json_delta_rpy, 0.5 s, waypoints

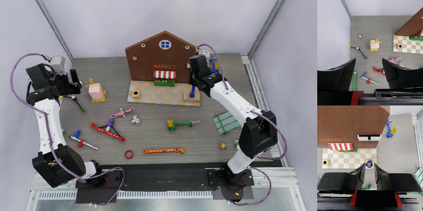R 432 -166 198, 79 -7 -61, -10 -99 -1, 27. L 361 411 257, 82 -1 -57, 0 -100 2, 86. Camera -162 7 966, 50 1 -87, -1 -100 -2

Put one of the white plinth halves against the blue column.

{"right": {"position": {"x": -8.9, "y": 0.5, "z": 47.4}, "rotation": {"roll": -0.1, "pitch": -0.4, "yaw": 0.3}}, "left": {"position": {"x": 0.0, "y": -0.1, "z": -0.2}}}
